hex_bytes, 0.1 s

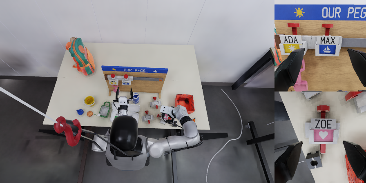R 219 998 320, -25 97 8, 31 0 95, 69. L -72 847 452, 3 -22 98, 100 -1 -3, 72. Camera 1069, 1 89 46, 100 -1 0

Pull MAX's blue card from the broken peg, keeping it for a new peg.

80080080080080080023D8008008008008008001D3
